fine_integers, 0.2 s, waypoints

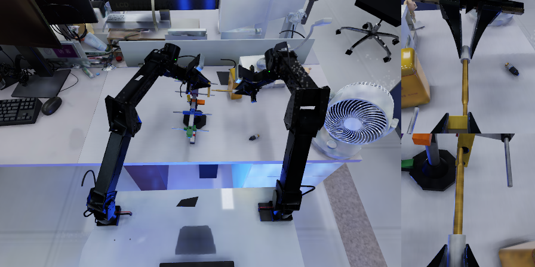R 450 -186 155, 16 71 -69, 99 -9 13, 14. L 467 -64 184, -11 -91 -39, -99 11 1, 15. Camera -195 -25 835, 54 0 -84, -3 -100 -1
45035,-18554,15465,-18325,-17623,-9142,1378,46673,-6411,18351,14039,-15598,9107,1530

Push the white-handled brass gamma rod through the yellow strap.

45348,-18645,15079,-18492,-17621,-9075,0,46676,-6412,18351,14023,-15594,9118,0
